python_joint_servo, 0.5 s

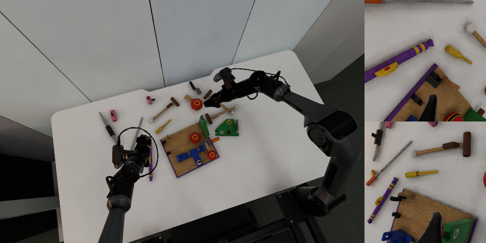R joints 4 129 -91 50 49 -42, 471 -106 173, 23 64 -74, 40 -75 -53, 80. L joints -17 100 -48 -39 16 -37, 377 203 150, 49 -28 -82, 72 -39 57, 63. Camera 197 119 916, 29 -10 -95, -33 -94 0
right.servo_j([0.062, 2.249, -1.592, 0.881, 0.859, -0.724])
right.gripper.move(0.080)
left.servo_j([-0.291, 1.737, -0.833, -0.685, 0.287, -0.645])
left.gripper.move(0.063)

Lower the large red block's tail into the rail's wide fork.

right.servo_j([0.067, 2.399, -1.670, 0.977, 0.746, -1.262])
left.servo_j([-0.289, 1.737, -0.831, -0.685, 0.280, -0.646])
left.gripper.move(0.064)
